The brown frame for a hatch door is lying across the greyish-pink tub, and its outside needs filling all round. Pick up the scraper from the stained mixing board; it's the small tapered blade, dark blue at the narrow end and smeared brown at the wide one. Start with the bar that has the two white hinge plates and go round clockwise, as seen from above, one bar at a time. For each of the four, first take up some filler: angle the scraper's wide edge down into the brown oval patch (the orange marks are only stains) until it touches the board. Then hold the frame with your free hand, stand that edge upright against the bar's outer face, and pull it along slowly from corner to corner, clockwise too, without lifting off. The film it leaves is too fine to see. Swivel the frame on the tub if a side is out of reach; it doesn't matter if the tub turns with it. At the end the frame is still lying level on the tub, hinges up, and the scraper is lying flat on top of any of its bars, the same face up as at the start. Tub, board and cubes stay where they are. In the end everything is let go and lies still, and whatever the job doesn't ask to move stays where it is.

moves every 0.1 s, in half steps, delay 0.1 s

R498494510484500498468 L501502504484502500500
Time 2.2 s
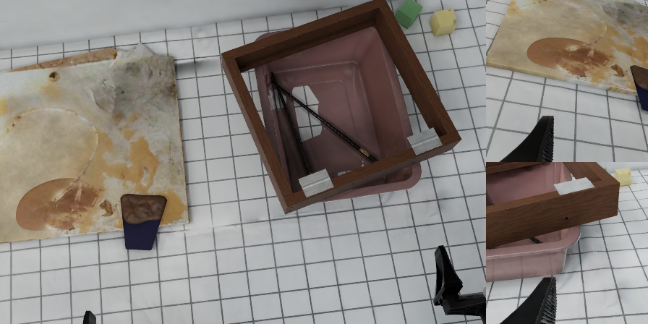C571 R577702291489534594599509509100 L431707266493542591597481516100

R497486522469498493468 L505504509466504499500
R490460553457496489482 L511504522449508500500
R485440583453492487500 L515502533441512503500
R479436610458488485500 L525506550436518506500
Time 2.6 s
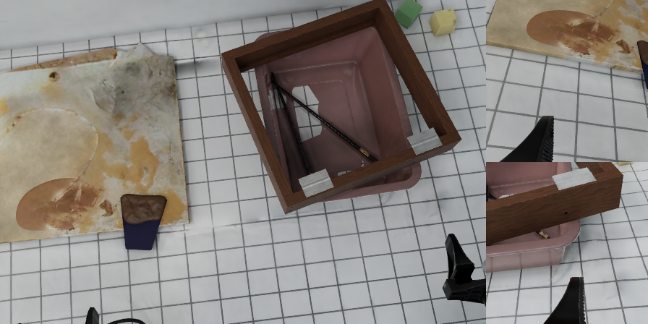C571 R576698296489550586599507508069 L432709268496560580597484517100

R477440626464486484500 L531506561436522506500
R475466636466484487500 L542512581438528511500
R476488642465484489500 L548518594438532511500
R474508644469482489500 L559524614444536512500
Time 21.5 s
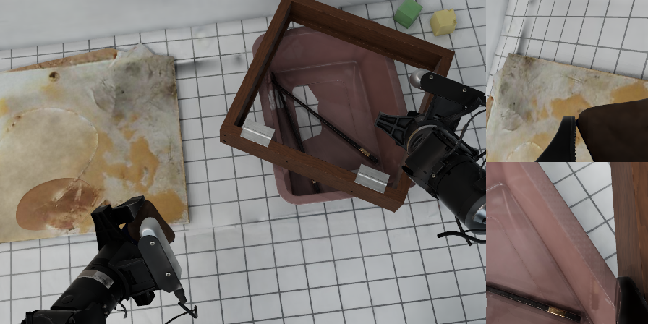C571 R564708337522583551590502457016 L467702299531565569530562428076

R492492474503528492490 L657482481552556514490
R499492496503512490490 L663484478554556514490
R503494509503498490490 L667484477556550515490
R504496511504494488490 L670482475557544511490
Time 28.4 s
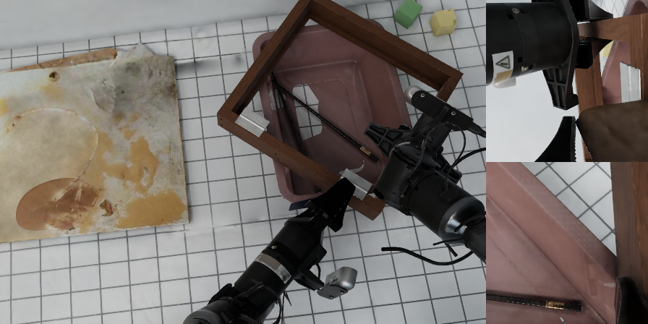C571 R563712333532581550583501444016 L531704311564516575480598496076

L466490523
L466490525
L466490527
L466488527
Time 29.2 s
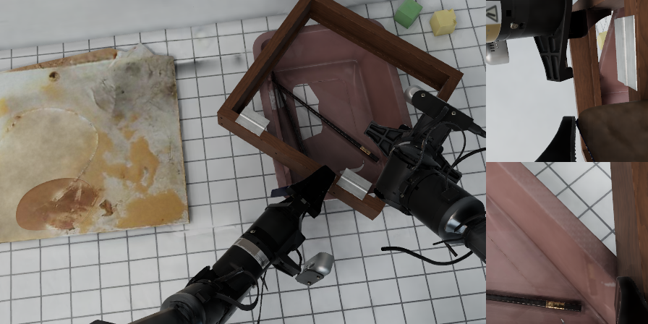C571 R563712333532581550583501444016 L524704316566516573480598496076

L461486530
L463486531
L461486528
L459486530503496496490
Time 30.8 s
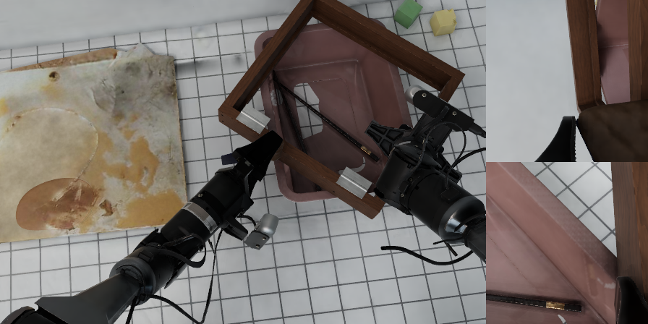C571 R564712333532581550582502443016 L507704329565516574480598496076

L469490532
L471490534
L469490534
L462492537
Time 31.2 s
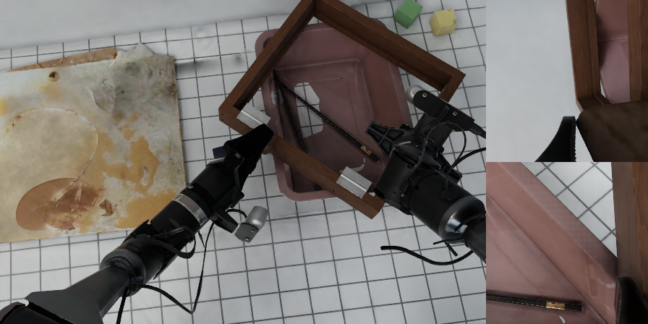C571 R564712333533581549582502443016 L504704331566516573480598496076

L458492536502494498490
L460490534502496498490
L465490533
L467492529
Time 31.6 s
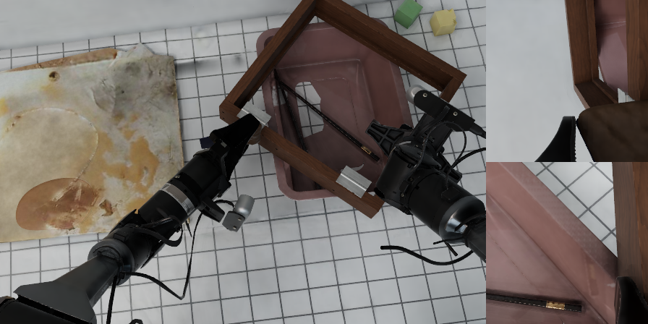C571 R564712333533581549582502443016 L499704335566516574480598496076

L467492529
L463492529
L464492527
L467492529
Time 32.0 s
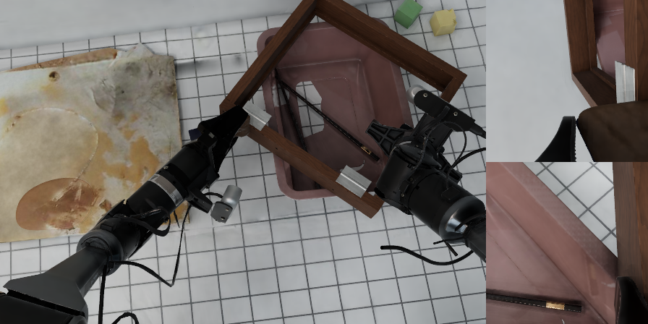C571 R564711333533581549582502443016 L494704339565516574480598496076

L470494526
L472494524
L466494527
L466494527
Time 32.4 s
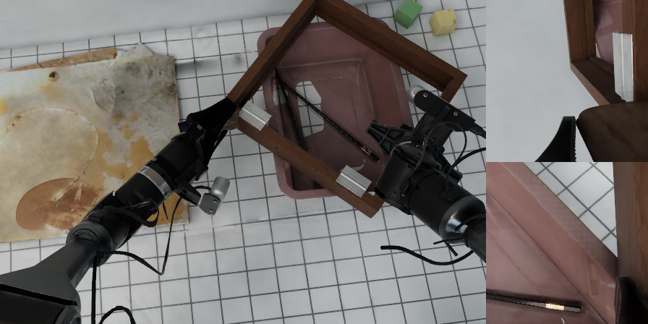C571 R564711333533581549582502443016 L490704342566516574480598496076

L466492527
L468492523
L468492523
L470492514
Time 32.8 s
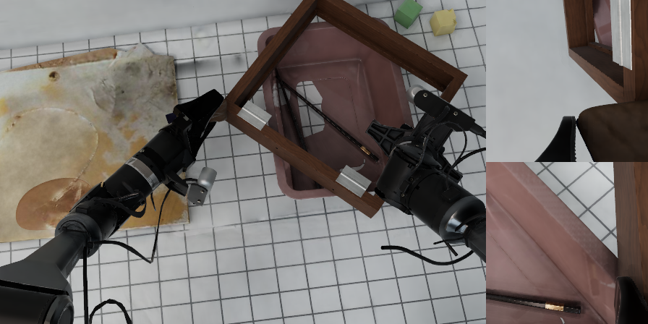C571 R564711333533581549582502443016 L485705346565516574481598496076

L474492508
L477494503
L482496501
L481496503
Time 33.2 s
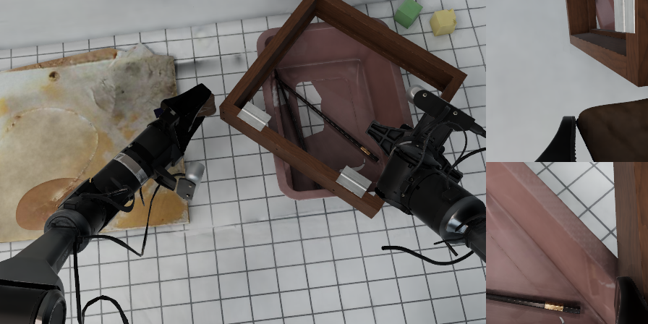C571 R564711333533581549582502443016 L482704347564515575481598497076

L483498505
L485498508
L489498508
L489500508
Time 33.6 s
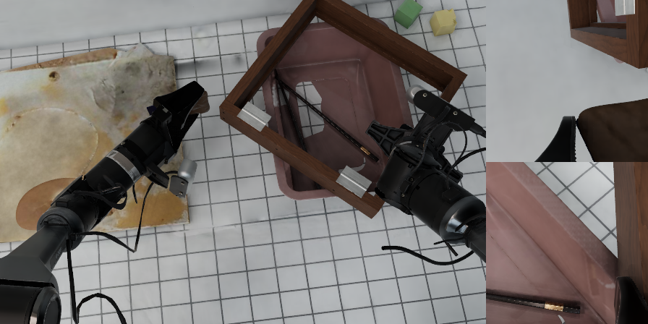C571 R564711333533581549582501443016 L479703348565515575481598497076

L487500508
L487500508
L491500507
L495500503
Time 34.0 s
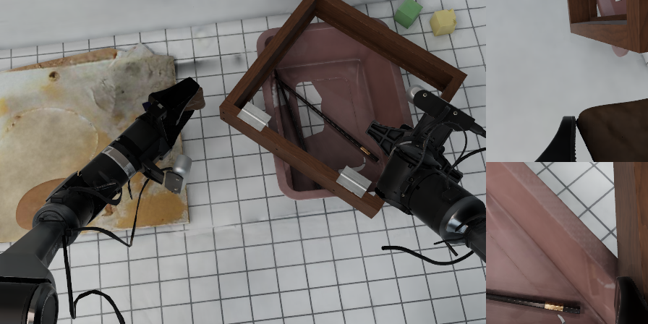C571 R564711333533581549582501443016 L477703350565514575481598497076

L499502504
L501502504
L500500500500500500490
L500500500
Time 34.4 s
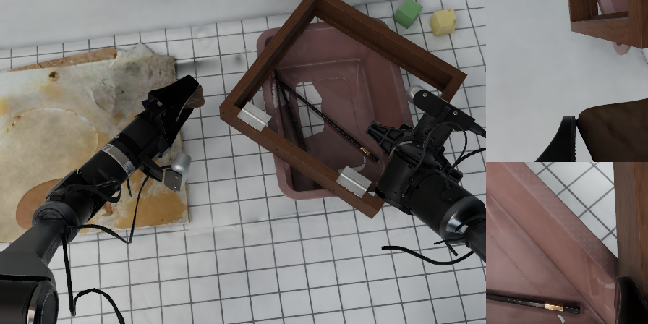C571 R564711333533581549582501443016 L477703350565514575481598497076

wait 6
L485502481488488502490
L469506463475476502490
L443512447459460502490
L428514438451450501490
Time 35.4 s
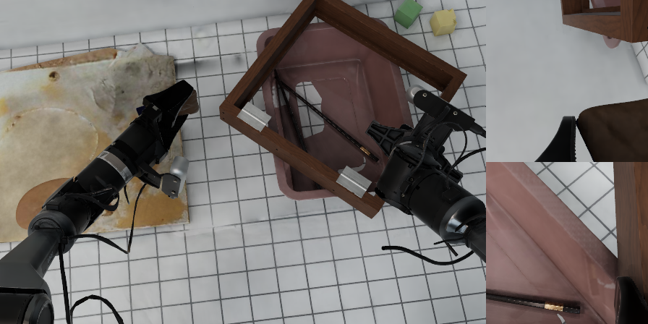C571 R564711333533581549582501443016 L474704347559521578480597489076

L416522439448444498490
L408526441448442496490
L403532445449440492490
L401532444451440488490
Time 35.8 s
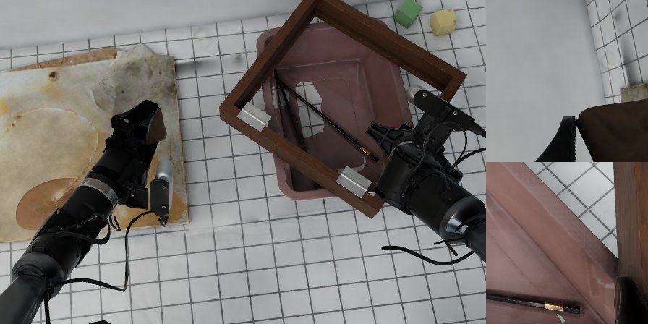C571 R564711333533581549582501443016 L460706338534542584488591459076

L403534445452438485490
L404532443452438483490
L406532443452438481490
L406530443455438479490
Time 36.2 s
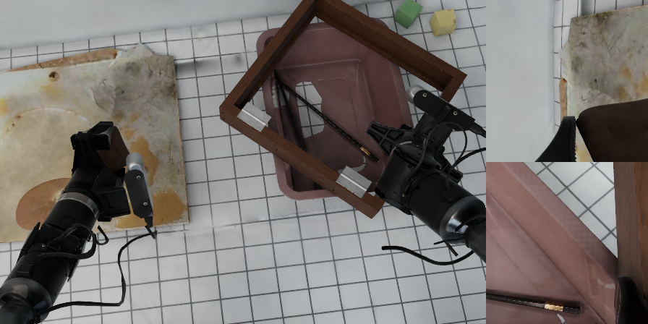C571 R564711333533581549582501443016 L443711328508564576514575436076

L409526448457438477490
L415520451460438474490
L420518451462438472490
L424518452462438470490
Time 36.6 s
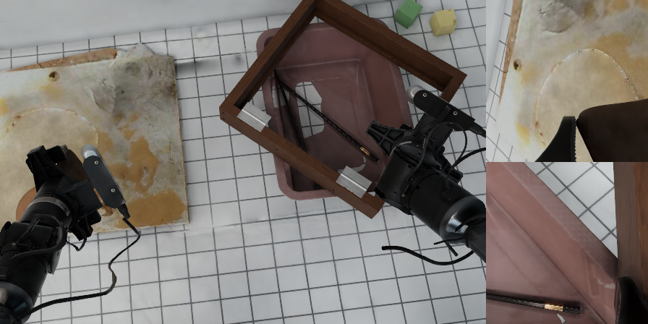C571 R564711333533581549582501443016 L430714321494578562542559431076

L432526455460440468490
L442534459459442465490
L459550463455446463490
L471558467451450460490
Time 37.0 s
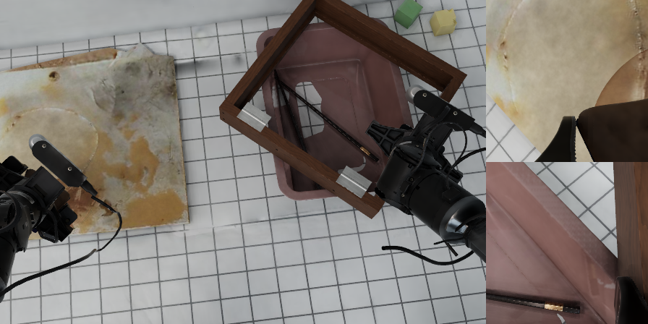C571 R564711333533581549582501443016 L419718316490590543572536440076

L486570476450454458490
L495576479448456458490
L505554483462472470490
L508528485478486483490
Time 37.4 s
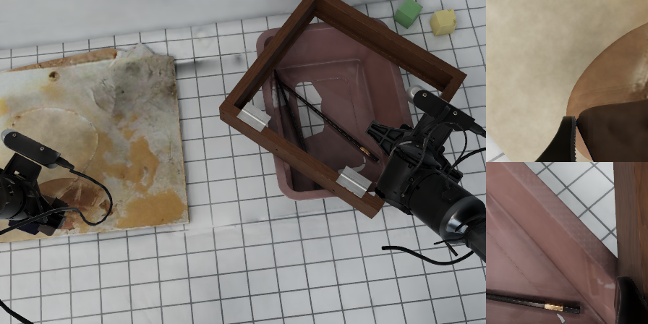C571 R564711333533581549582501443016 L415728313502598518590506456076

L508508489491494493490
L505502493495498495490
L505502493494498497490
L505502493
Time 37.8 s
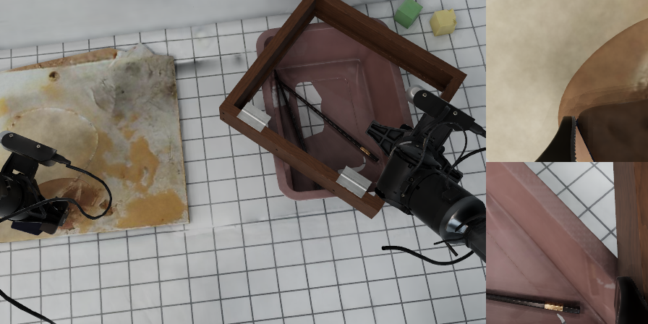C571 R564711333533581549582501443016 L415730313506599513591500460076

L505502493
L503502494
hold
hold
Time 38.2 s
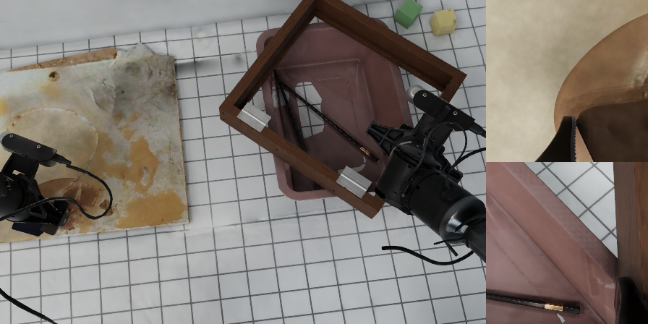C571 R564711333533581549582501443016 L415730312506599512592499460076

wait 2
L500506498
L503510494
L503514494
L503518494
L500518498
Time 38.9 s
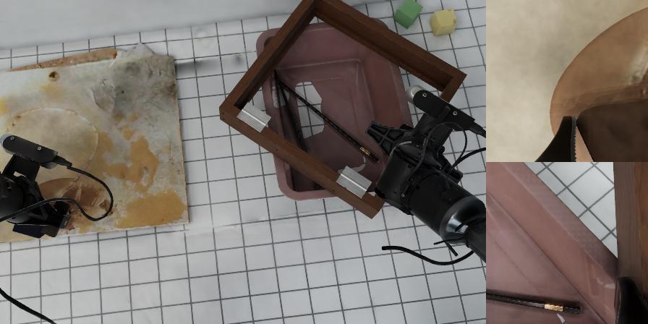C571 R564711333533581549583501444016 L416731311507599510592498460076

L500516500
L500514500
L500514500
L500514500
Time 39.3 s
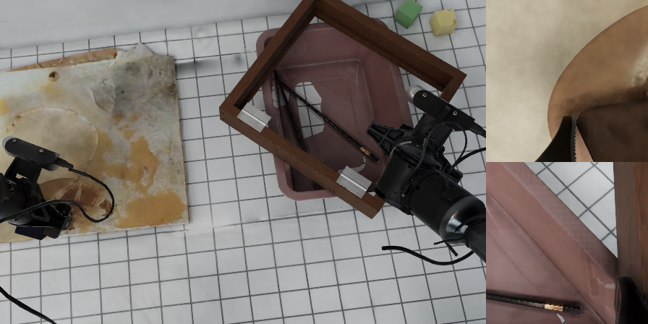C571 R564711333533581549583501444016 L416733311507599510592497461076

L500514500
L500516500
L500500500500500500490
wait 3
L500504500
L500506500
L499508496499500494490
L499510494498500490490
R501500504500502500490 L500510490498502488490
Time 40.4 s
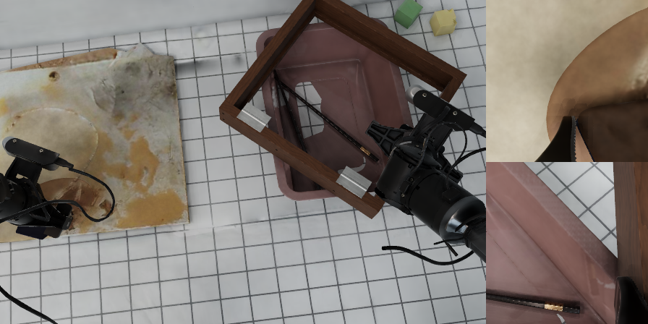C571 R564711333533581549583501444016 L416734311509599511592496462076

R503500509500504500490 L498508488498502488490
R504500513500506500490 L498500484497502491490
R505498517500508500490 L499494478497504495490
R505488517500508500490 L502482476
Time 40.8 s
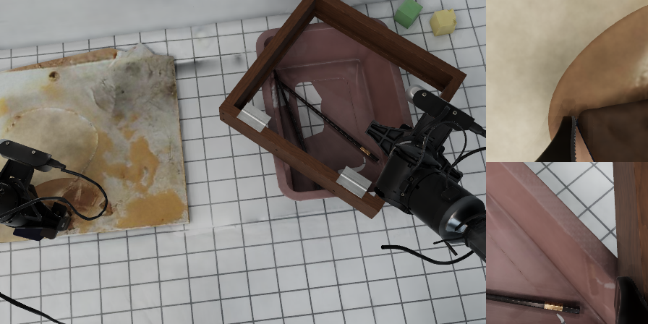C571 R564711333533581549582501443016 L415734310514598511592491462076

R506478515502506502490 L501468478
R506476515502506502490 L501464482
R504476515504506503490 L500470486
R504474515506506501490 L500474488
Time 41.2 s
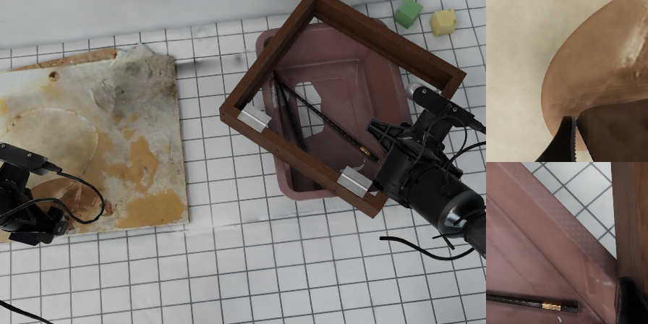C571 R564711333534582546582499443016 L415730308515598509592490462076

R504474515506506501490 L499474492
R504472515508506501490 L497474491
R504470515508506501490 L497474493
R504472515508506501490 L497480495
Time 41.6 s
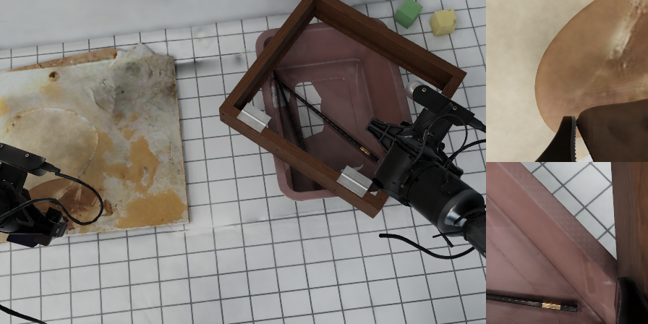C571 R564711333534582546582499442016 L416728307516598509592489461076

R504472515508504501490 L494486497
R504472515508506503490 L494490497
R504472515508506503490 L494490497
R504472515508504501490 L496490497
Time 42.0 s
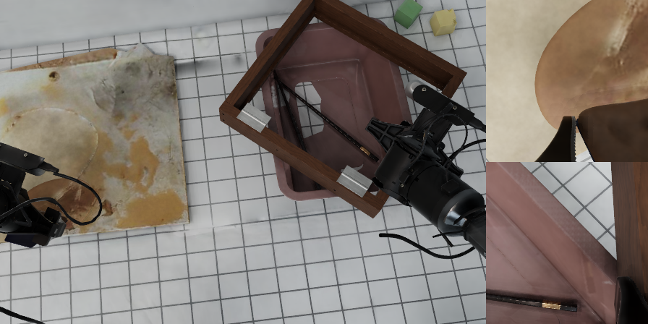C571 R564710333534582546582498443016 L416727306516598509591489461076

R504476515508506503490 L496490497
R504480513508506503490 L496492497
R502484510507506505490 L498496500
R500486510507504505490
